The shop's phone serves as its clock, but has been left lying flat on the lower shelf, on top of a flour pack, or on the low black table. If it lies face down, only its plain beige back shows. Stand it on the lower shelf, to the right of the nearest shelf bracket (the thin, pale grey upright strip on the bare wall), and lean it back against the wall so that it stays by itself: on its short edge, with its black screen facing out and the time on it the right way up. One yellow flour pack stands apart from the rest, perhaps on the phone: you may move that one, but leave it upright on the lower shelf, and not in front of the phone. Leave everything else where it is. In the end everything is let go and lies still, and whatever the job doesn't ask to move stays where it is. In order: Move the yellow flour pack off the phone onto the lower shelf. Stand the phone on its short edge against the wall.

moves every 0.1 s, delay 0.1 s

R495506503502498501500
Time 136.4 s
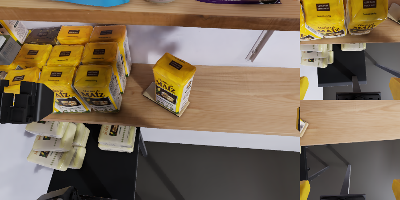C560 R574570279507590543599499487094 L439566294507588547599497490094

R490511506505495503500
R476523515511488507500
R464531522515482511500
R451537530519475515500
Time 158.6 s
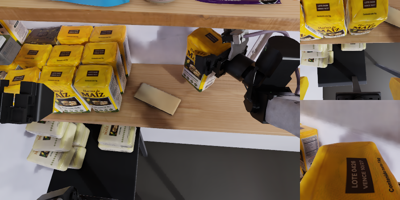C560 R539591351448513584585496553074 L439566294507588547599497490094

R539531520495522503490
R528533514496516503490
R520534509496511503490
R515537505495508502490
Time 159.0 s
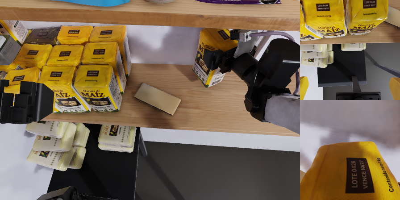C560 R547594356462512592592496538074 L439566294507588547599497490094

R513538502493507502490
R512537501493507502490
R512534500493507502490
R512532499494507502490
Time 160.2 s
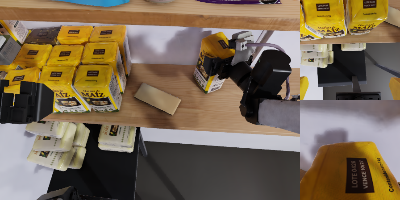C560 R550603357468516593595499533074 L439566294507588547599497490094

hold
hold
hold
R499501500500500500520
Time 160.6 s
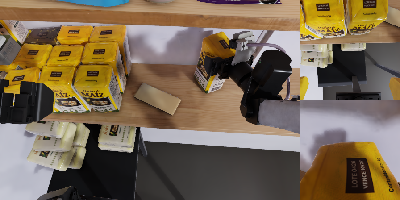C560 R550603357469516594595499532074 L439566294507588547599497490094

R499501500500500500520
R499501500500500500516
R499517498493500500500
R499521498492499501500
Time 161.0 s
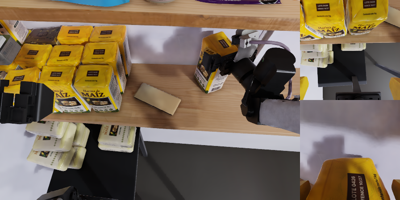C560 R551598357469509595595497532093 L439566294507588547599497490094

R499516499494499500500
R500512495496500500500 L506505498499506503500
R502509492 L512511496499511506500
R505506483 L524524493496524512500
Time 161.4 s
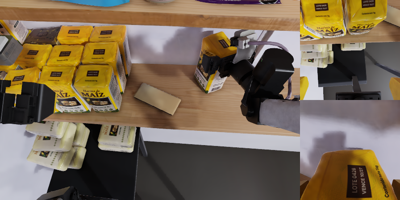C560 R551601357469513594595498532093 L441567294508588546599498487094

R508505474 L533533490495534518500
R509501467 L540542492492542524500
R509500464 L541547496491545528500
R508501462 L540551503491545532500
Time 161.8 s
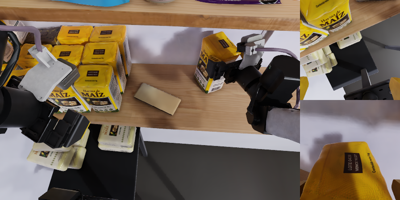C560 R554600350471513595595499530093 L456579290511593535584510447094

R508503462498497500500 L540555509492545534500
R509506466498497500500 L538557515494543535500
R511509469497497501500 L536557518495542536500
R510512476496496502500 L533555526497539534500
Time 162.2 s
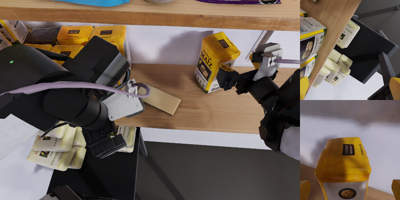C560 R559598340471513595596500529093 L473598292496597522541522411094

R508513482496496502500 L531554533497538533500
R502512488497496501500 L527549543497535529500
R497511491497496501500 L526543551496534526500
R495510493497497501500 L527530563495531518500
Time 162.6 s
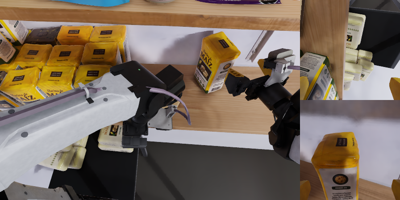C560 R564599336470513595595501530093 L485619301473594521497521402094

R495510494497498500500 L527524569493530514500
R496510494497498500500 L523518570491527509500
R497509494 L520516569488526505500
R497507495 L515510554489521502500
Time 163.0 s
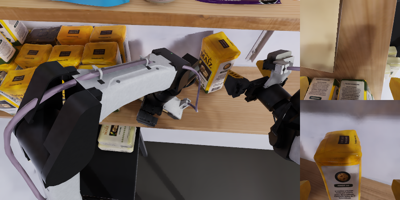C560 R563600335469514594595502531093 L495629322468592521469511406094

R498504497 L511507538489518501500
R499502498 L507504518492512500500
L505503509495508499500
L502503503497504499500
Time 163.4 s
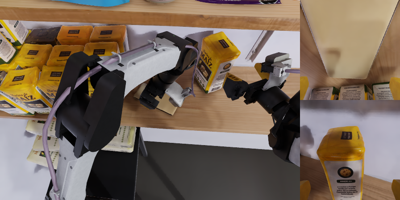C560 R562601334468515593595502532093 L497631334469593518455503411094

L500503503498502500500
L500502503
L500502503
L499502503
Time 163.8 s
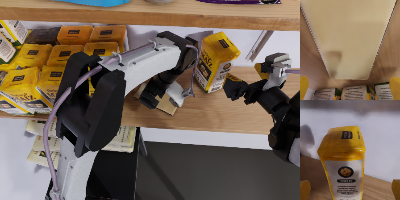C560 R562601334468516593595502532093 L498631334470594518453502412094

L499502502
hold
hold
hold
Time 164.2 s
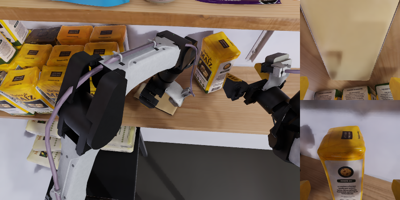C560 R562601334468516593595502532093 L498632335470594517452501412094

hold
L499502500
L498504501
L495509502
L493514503
L490520502
L488523499497500502500
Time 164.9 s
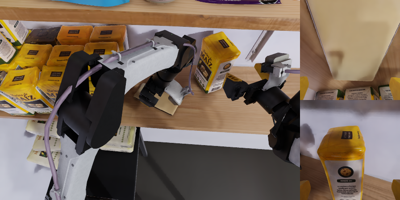C560 R562601334468516593595502532093 L497632337471594519453503412094

L489523497497500502500
L491521497497500501500
L493517496
L494514495
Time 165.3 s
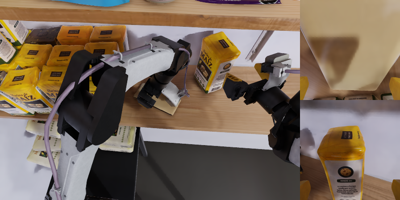C560 R562601334468516593595502532093 L495637338471594518453502412094

L495511494
L495509494
L496508495
L496508495
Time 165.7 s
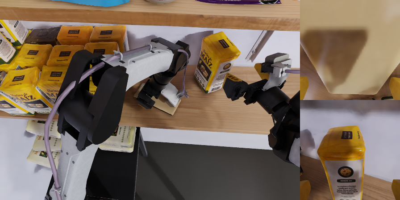C560 R562601334468516593595502532093 L495639338471594517453502412094

L497505496
L498503498
L499502499
hold
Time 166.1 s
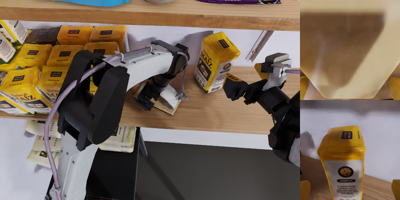C560 R562601334468516593595502532093 L494640337470594516453500412094

hold
L499501500500500501460
L499501500500500501460
L499501499500500501460
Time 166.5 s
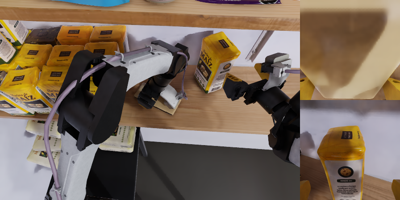C560 R562601334468516593595502532093 L494640337470594516453501412078

L500501499500500500460
L499501498499500500460
L499498496
L499496494
L498490490
L498484485
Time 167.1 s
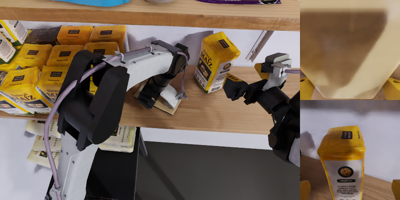C560 R562601334468516593595502532093 L494640337470594516453501412078

L499477481
L501472480
L503470485503500498490
L507469490505500497490
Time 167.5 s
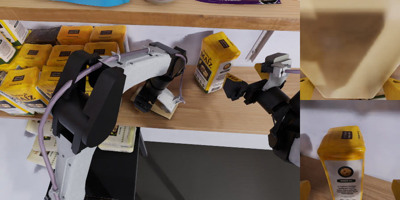C560 R562601334468516593595502532093 L491640332467594512453495412078

L509470496506500496490
L509471499506500496490
L508474500506499496490
L508475500506499497490
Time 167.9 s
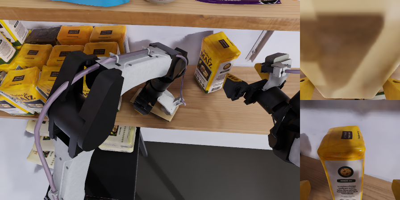C560 R562601334468516593595502532093 L491638330468594511453494412078

L508475501506499497490
L508475501506500497490
L508477503506500496490
L505482504505500497490
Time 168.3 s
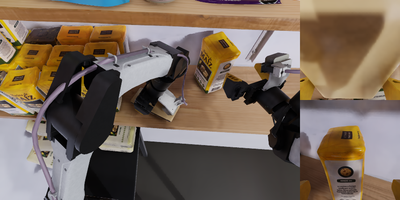C560 R562601334468516593595502532093 L492635329469594513453496412078

L502491503
L501498502
L501499502
L501499502
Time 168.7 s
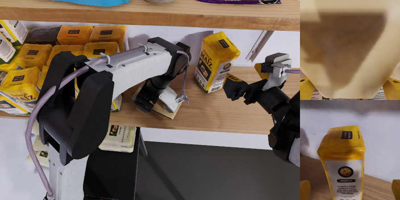C560 R562601334468516593595502532093 L493632329471594515453500412078

L501500502
L501500503
L500500502
hold
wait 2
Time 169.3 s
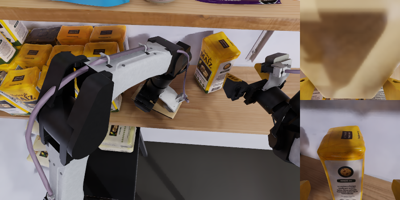C560 R562601334468516593595502532093 L493632330471594516453500412078

R501500499499498499500 L507498498503502497490
R502499497498496498500 L515496495507504494490
R501496494498489494500 L530489491514507484490
R498490492499483491500 L539482485517510475490
R492483490502476487500 L544476486512509464490
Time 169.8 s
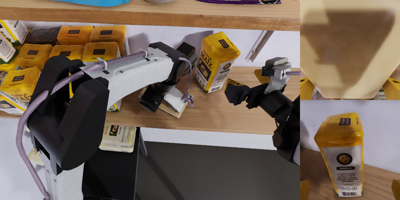C560 R564606331465525590594506535093 L501630331483594531450519416078

R486479488504471485500 L545477487505509456490
R481478485507468485500 L543484486491509452490
R480478485510467486500 L539490481479510450490
R479478485513468488500 L538494476467511450490
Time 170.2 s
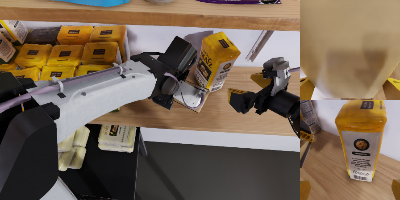C560 R561607325446538575583507556093 L516620331529585543460552425078

R480479486514469489500 L541493468460514450490
R482484486514470492500 L545493461454518451490
R483487487515471494500 L546498457450522453490
R486488491517474495500 L544500457450524458490
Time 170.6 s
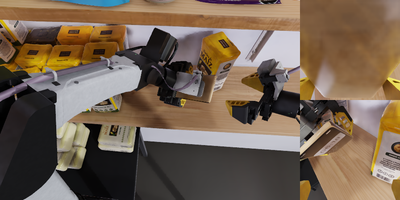C560 R554604316428542555563507577093 L526617327570570514475542413078

R488489493518477496500 L542491459452525460490
R491489498517482497500 L532484466461522467490
R493491501516486498500 L521483471467520474490
R496492505513491499500 L510487477476515483490
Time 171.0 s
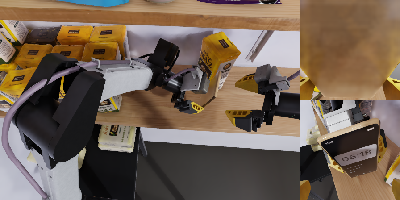C560 R551603311419541542546500589093 L538617321589540479470518406078

R498493507510494500500 L503491483484511490490
R498493507507497501500 L500495487489508493490
R498494507504498502500 L500498490492506495490
R498494507503498503500 L500501491493505496490
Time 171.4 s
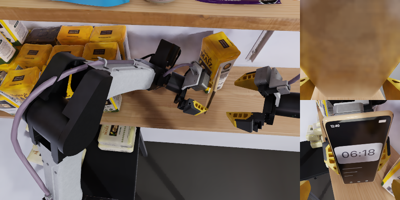C560 R551603311418541541541493591093 L540614318591529469465510407078

R498494507503499503500 L499502492494505496490
R498495505502499503500 L499503492495505497490
R498497503 L499503494496504498490
R498498502 L499500496498502498490
